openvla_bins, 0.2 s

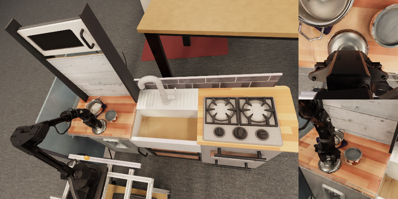R -276 137 908, 27 49 83, 96 -7 -28, 30. Camera 875, -28 -47 -84

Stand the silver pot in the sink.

124 117 113 127 128 128 152
